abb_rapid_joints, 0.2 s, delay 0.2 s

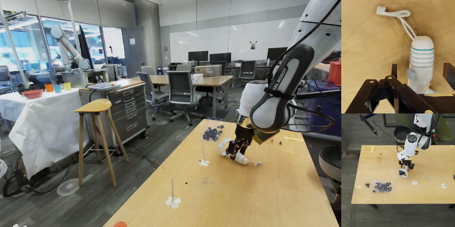R joints -16 35 -4 -128 2 173 5, 531 -201 25, 15 -8 -99, 45 89 0, 65. Camera 469 504 469, 47 -82 -33, -88 -48 -5
MoveAbsJ [-16.3,35.3,-3.5,-128.2,2.5,173.3,5.2], vmax, fine, tool0;
g_MoveTo 65.4;

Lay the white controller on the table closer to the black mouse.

MoveAbsJ [-16.5,36.0,-3.3,-127.7,2.5,173.8,4.7], vmax, fine, tool0;
g_MoveTo 12.7;
